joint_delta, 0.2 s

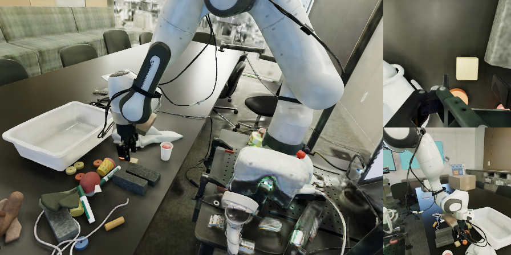R joints 6 44 -1 -117 -1 155 0, 535 44 44, -10 -1 -99, -9 100 0, 56. Camera 181 675 644, 16 -84 -52, -95 -28 16

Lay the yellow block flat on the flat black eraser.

R499527500512498522497501
